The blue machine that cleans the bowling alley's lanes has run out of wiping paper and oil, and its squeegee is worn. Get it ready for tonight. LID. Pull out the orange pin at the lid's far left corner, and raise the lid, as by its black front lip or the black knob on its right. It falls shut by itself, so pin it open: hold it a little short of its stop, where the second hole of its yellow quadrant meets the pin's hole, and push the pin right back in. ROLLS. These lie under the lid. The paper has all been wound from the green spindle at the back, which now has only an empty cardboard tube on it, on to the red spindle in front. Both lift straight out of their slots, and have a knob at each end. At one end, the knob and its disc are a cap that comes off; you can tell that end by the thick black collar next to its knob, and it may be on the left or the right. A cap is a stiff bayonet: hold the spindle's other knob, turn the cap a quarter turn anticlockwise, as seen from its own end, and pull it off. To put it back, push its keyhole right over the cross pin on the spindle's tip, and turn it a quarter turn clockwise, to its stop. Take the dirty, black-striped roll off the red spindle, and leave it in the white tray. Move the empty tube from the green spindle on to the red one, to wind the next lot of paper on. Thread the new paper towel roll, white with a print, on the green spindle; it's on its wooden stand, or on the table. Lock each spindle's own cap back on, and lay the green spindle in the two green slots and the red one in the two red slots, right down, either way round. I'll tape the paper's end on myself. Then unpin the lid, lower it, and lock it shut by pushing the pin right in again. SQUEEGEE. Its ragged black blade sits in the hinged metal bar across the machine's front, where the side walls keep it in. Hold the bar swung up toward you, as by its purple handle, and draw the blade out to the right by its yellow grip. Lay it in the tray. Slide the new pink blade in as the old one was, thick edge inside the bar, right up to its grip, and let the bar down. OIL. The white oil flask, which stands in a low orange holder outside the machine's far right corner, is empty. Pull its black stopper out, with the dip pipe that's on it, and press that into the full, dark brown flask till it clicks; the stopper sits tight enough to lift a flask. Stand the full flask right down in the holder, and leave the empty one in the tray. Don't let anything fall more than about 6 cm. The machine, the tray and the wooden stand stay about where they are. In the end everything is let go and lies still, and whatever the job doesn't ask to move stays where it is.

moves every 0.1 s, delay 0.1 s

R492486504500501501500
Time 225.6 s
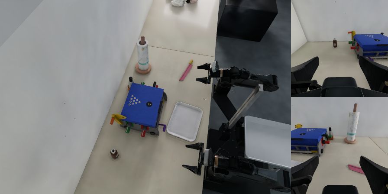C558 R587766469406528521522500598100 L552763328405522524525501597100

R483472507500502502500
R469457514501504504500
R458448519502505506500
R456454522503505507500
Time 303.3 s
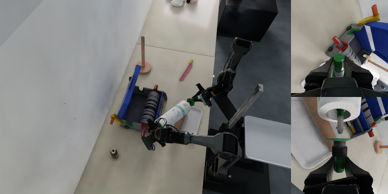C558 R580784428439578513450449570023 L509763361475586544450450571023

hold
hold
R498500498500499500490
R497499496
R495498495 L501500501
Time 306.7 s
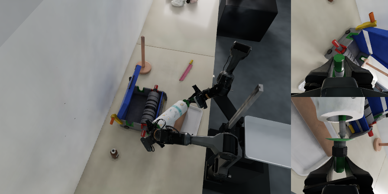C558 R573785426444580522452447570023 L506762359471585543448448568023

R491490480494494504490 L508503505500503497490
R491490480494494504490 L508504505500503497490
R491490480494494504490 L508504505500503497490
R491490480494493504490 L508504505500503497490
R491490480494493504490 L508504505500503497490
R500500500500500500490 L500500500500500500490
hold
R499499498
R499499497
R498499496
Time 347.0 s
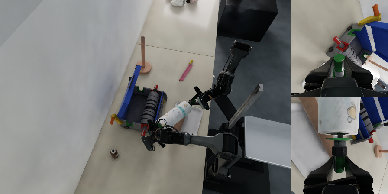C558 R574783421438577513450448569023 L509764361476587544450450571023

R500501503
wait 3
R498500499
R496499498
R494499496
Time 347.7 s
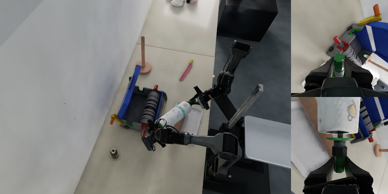C558 R575783422438577514450448569023 L509764361476587544450450571023

R493498494
R493498492
R493497490
R494496490
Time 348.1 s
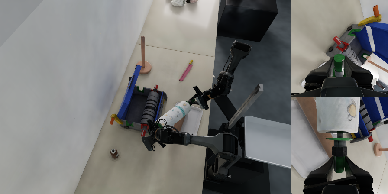C558 R574784422439577515451447569023 L509764360476586544449450570023

R494496491
R495496491
R495496491
R495496490
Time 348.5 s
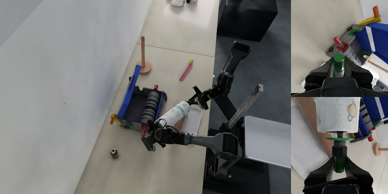C558 R573784422439578516451447569023 L509764360475586544449450570023

R495496490
R496497491
R496497492 L501501502
R497497492 L502501502
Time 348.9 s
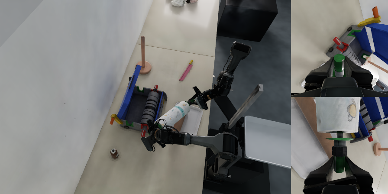C558 R573784422439578517451447569023 L508764360475586544449450570023

R498497493 L502501502
R498497493 L502501502
R498497494 L502502501
R498497496 L501501501
R499498497 L502502501
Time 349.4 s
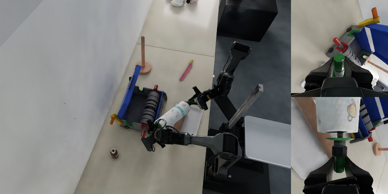C558 R573784422439578517451447570023 L508763360474586544449450570023

R499498497 L502502501
R499498497 L502502501
R499498497 L502502501
R499499498 L502502501
R499499498 L502501501
R499499498 L502501501
R499499498 L502501501
L502501501
L502501501
L501501501
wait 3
R501500501498500498490 L501501501501501500490
R502500501497500497490 L501501501502501501490
R502500501500500500490 L502502501501501499490
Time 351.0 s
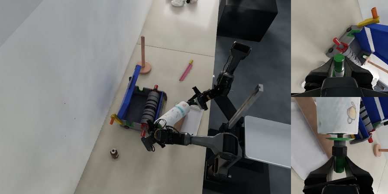C558 R572783421439578515450448569023 L508763360474586544450449570023

R502500503503502502490 L503502501499500497490
R501501504501502500490 L501500500500500499490
R501501504498501497490 L498499499502500502490
R501502504499501498490 L499499500501500501490
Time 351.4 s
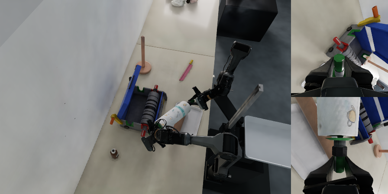C558 R572783420439578514450449570023 L509764360475586544450449570023

R502502504501501500490 L501501500500500499490
R502502504502502500490
R502502505502502500490
R502502505502502500490
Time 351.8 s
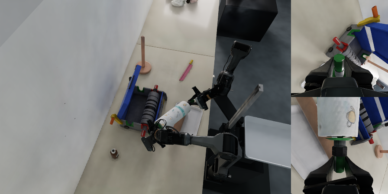C558 R572783420439578513450449570023 L508764360475586545450449570023

R502502505502502500490
R502502505502502500490
R502502505
R502503504
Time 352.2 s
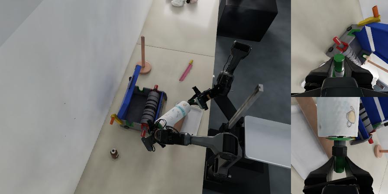C558 R572782420439578513450449570023 L509764360475586544450449570023

R501503503
R501502503
R501502503
R501502503
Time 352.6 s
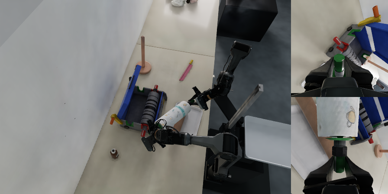C558 R572783420439578513450449570023 L509764360475586544449450570023

R501502503
R501502502
R501502502
R501501502
R501501502
R501501502
R501501502
R501501502
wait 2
R499500500
R498500499502501501490 L500499500499500500490
R498500499500500500490 L498499499500500501490
R499499498498500498490 L497498499501500502490
R499498498 L498498498
R499498497 L498499499
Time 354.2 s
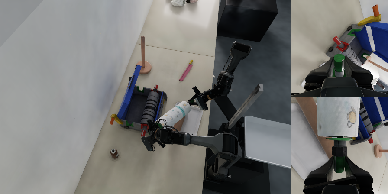C558 R572783421439578514450448569023 L509764361476586544450450571023

R499498497 L499499499
R499497497 L499499499
R499497497
R499497497
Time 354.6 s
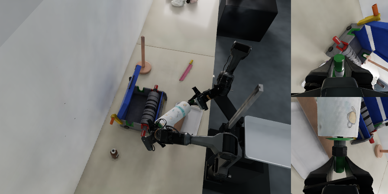C558 R572784421440579514449449569023 L509764361476586545451449571023

R499497497 L499500498
R499498497
R499498498
R499498499
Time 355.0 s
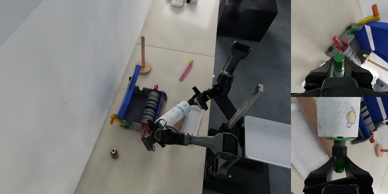C558 R572783421440579514450450570023 L509764361476586545450449570023

R499499499
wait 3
R499499499502500502490 L500501500499500499490
R498499499503500503490 L501502501498500498490
R498499498501500501490 L500501500499500499490
R497499497499499499490 L498500499500499501490
R498499497500499500490 L499500500500500500490
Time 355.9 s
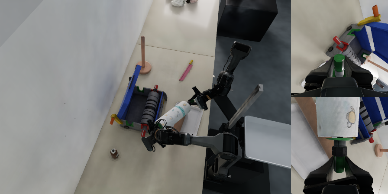C558 R572783421440579514450449570023 L509764360475586545450449570023

R499499498 L501501501
R500499498 L501501501
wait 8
R499500498498499499490 L500500500501501501490
R499500498495498497490 L498499500502501503490
R500500498493498494490 L498499500504501504490
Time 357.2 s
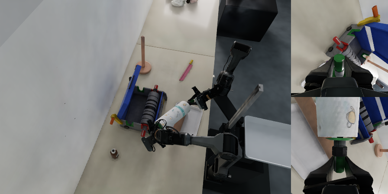C558 R572783421440579514450449570023 L509764360475586545450449570023

R501500498490497492490 L498499501505501505490
R503500498488497491490 L498498501506502506490
R504500498487497490490 L498498501507502507490
R504500497490498493490 L498497501505502506490
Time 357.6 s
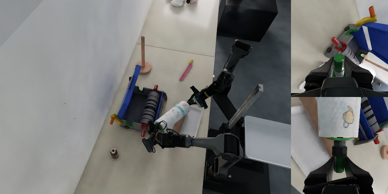C558 R572783421446584506444459572023 L509764360472582550453443567023

R503501498493499496490 L499498500503501504490
R502501498495500498490 L498497499
R502500498496500499490 L498497499
R502500498497500499490 L498498499
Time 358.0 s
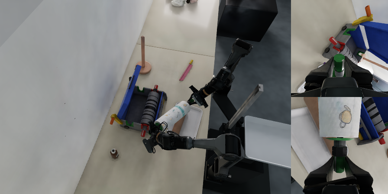C558 R572783420450587501441465573023 L509764361470579553456439566023

R502500498497500499490 L498498499
R502500498 L499498499
R502501499
hold
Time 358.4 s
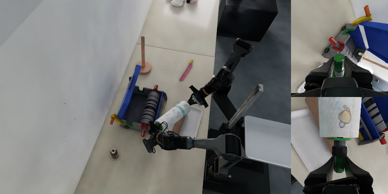C558 R572783420451587499441467574023 L509763361469579553457439566023

hold
hold
hold
R500500500497499497490 L499500500502501502490
R501500500493498494490 L499500500504501504490
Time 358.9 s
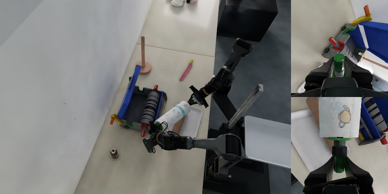C558 R573783420451587498441468574023 L509764361469579553457438566023

R501500500490497491490 L499499501506502505490
R502500500489496490490 L499498501507503507490
R504502500488496487490 L498498501508503508490
R505503501487495485490 L498497501509503509490
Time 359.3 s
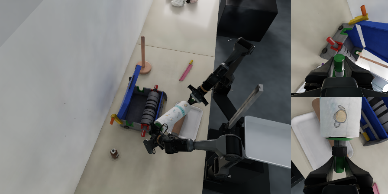C558 R573783420461591485435484574023 L509764361466572560462431562023

R506503501485495483490 L499496502510504510490
R507503500485494482490 L500496502510505510490
R509504498484494481490 L500496502510505510490
R510505497484494480490 L500496502510505510490
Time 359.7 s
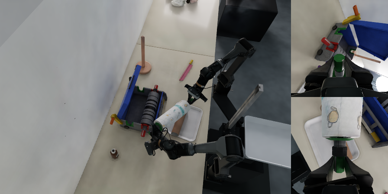C558 R573783420473591470431504572023 L508764362461563568469422555023

R511504496484494481490 L500496501509505510490
R513504496485493481490 L500496501509505510490
R514504496486493482490 L501497502508505509490
R514503497486494483490 L501498502508506508490
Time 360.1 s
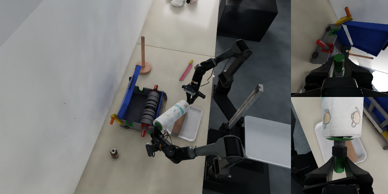C558 R572783420488588454430525567023 L508763361457552574479415548023

R514503497488495484490 L501498502507505506490
R514502498489495486490 L501498502506505506490
R515503500492495487490 L501497501505504505490
R517503501493496488490 L501497501504504505490
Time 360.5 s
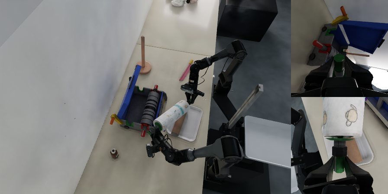C558 R573784420498583445431539561023 L508763362456544578485411543023

R514503498495497490490 L501497501503504504490
R510502496496497492490 L501497500502503503490
R507502494497497493490 L500498499501503502490
R507501494498497494490 L501498499501503502490
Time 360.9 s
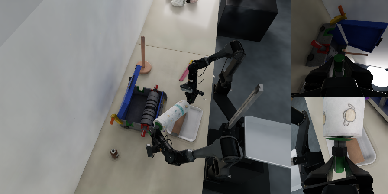C558 R573784420501581442432543559023 L508763362455542579487410541023

R509501495498497494490 L501498501501503501490
R510502496498498494490 L502498502501503501490
R510502496498498494490 L502498503
R510502497498498494490 L502498503
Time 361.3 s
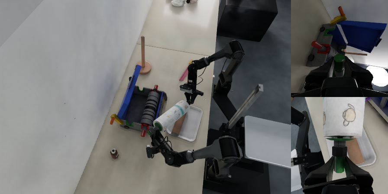C558 R573783419501581442432543559023 L508763361456541580488409540023

R509502497498498494490 L501498503
R509501497498498494490 L501498502
R508501497498498495490 L501498502
R507500498498498496490 L501497502
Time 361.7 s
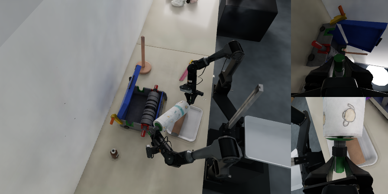C558 R574784419503581442432545558023 L508764361456541580488409540023

R506500498499499497490 L500497502
R505500499 L500497502
R504500499 L500497501
R504500499 L499497501
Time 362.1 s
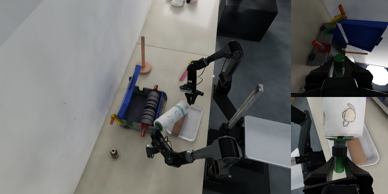C558 R574784419505581441433546558023 L508764361457541580488409540023

R503500499 L499497500
R503500499 L499497500
R503500499 L499498500
R502500499 L499498500
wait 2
R501500500500500500532
R501500500500500500532
R499501501500500500525
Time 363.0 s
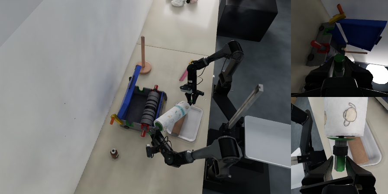C558 R576784418508580440433549556038 L508763362457540581492409541023

R492502503501502503505 L501503499501497496490
R490502503501502504500 L501504499502497495490
R491501502501502504500 L501504499501497496490
R493501502501501504500 L502505499500498496490
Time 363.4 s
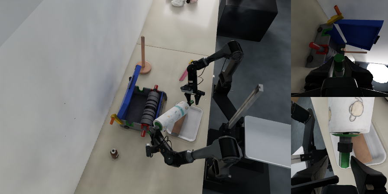C558 R577784418510579440434550556053 L507762362457540581493409541023

R495500501502503507500 L502505499498498496490
R497499501502504510500 L501505499495498496490
R498499501502505512500 L501504499494499496490
R499498500502504513500 L500503499493499496490
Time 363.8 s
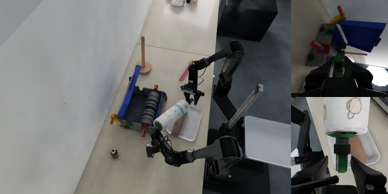C558 R575785419500581442432543560053 L508763362457544579486410542023

R498498500507504514500 L499501499492499495490
R497498500512505515500 L498499499490498494490
R497497501515506516500 L498499498489497493490
R497498503516506516500 L498499498489497492490
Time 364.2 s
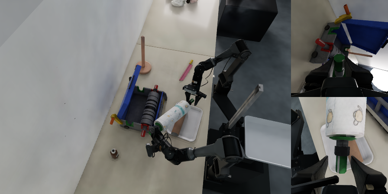C558 R575784418487585448429528565053 L509764362459552575479415548023

R497498503516506516500 L497500497489497492490
R495498503516506517500 L496500497489496493490
R496497503515506517500 L497500497488497493490
R495496503515506517500 L497499497488497493490
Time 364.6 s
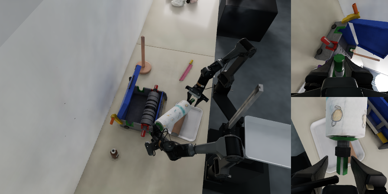C558 R575784419471589466430504571053 L509764362463564567469423556023

R496496503515506517500 L497499496488497493490
R496497504516507517500 L497499496489497493490
R495496504516507518500 L498500497489497492490
R495496505516507518500 L498501497489497492490
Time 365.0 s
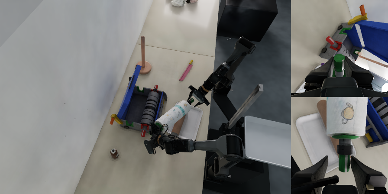C558 R574784419452587487436476573053 L509763361468576557459435563023

R495497507516507517500 L498502497489497491490
R495497507517507517500 L498502497488498492490
R495497506511505512500 L497502497491499495490
R495496506506504508500 L496502498495500498490
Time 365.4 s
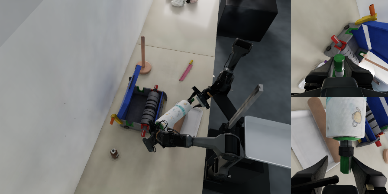C558 R574784419439580501444456571053 L510764361474583549451445568023

R496497504502502504500 L495501498
R498498503502501502500 L494500499
R498499503 L494499499
R498498503 L494499499498501502490
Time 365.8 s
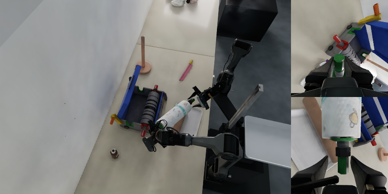C558 R573783420437577505447453571053 L510764361476585547449448569023

R498498502 L495500499
L497500500
hold
hold
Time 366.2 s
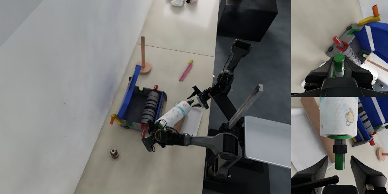C558 R573783421436576506448451570053 L509764360475586546450449570023

hold
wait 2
R500501499499500501500
R499502499498499501500
R499504499
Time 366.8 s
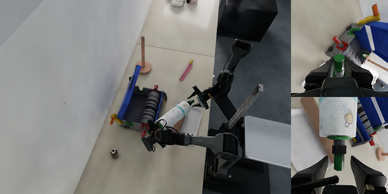C558 R573783421435576506449451570053 L509764360475586546451449570023

R499505499
R499503498
R499502499
R500501499499500500460
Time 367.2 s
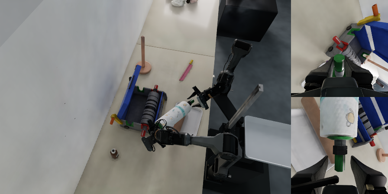C558 R573784421435576505448451570053 L509764360475586546451449570023

R500501499499500500460
R500502499499500500461
R500502500499500499478
R500502499499499499478
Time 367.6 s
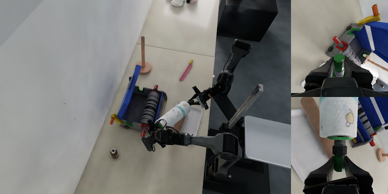C558 R572784421434575504449451571023 L509764360475586545450449570023

R500501499499499499478
R491498508501497499490 L496501501502497500490
R481494517502494499490 L491502502504494500490
R472491524503491499490 L489503503505491500490
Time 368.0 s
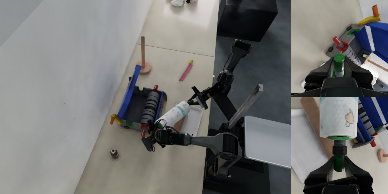C558 R570784422435576503446452569023 L508764361474585545449448569023

R468489526504490500490 L489504503505489499490
R467488525503489500490 L489505503505489499490
R466487524503490500490 L489506503505489499490
R465485524503490500490 L489506504505489499490
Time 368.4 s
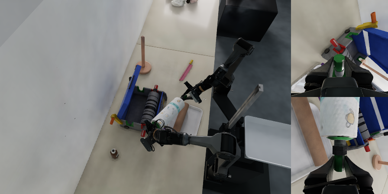C558 R559782431437577499437449559023 L505765362471583547442446560023

R464485523503490501490 L489506504505488499490
R463486524504490500490 L489506503505488499490
R462487523504490500490 L490506504505488499490
R461486523504490500490 L490506504505488499490
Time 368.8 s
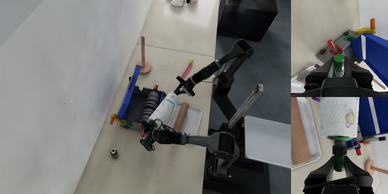C558 R550779439438579497431448550023 L502767364467582547435444552023

R473489515502493501490 L493504502503491499490
R473490515502492500490 L492504503503491500490
R470490518502492499490 L492504505504490500490
R466488520503491499490 L491504506504489500490
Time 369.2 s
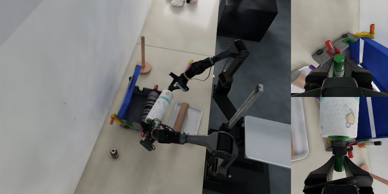C558 R540777445440579494426447541023 L500768365464581547429444543023

R464488520503490499490 L490504507505488499490
R463488519503490499490 L489504508505488500490
R463489518503490500490 L488503508504489500490
R462491517503491501490 L485503509504490501490
